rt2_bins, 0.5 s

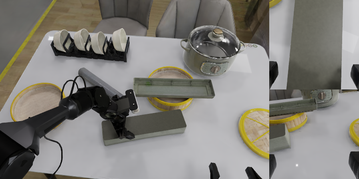R 173 -276 141, 96 6 -29, 3 -99 -11, 89. L 330 39 90, 10 -45 -89, -97 -26 2, 90. Camera 13 -6 734, 59 4 -81, 7 -100 0

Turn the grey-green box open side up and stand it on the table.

0 128 128 128 129 128 128 1 130 119 109 128 128 127 0
